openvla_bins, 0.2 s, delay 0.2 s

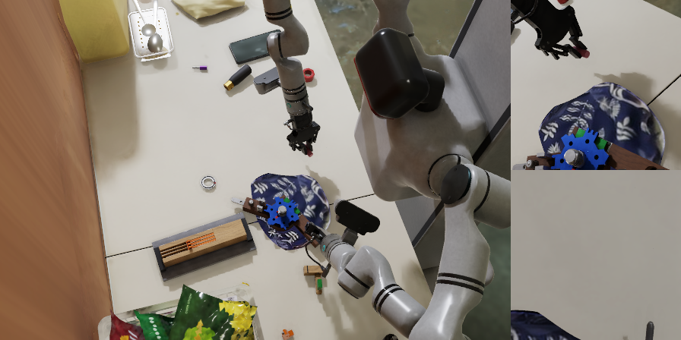R 134 -57 1516, 21 70 69, 84 -49 24, 12. L 145 140 1357, -13 -15 98, 86 48 19, 31. Camera 1385, 0 -45 -89

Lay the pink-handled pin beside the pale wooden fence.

126 149 116 129 131 133 0 124 142 121 114 126 137 122
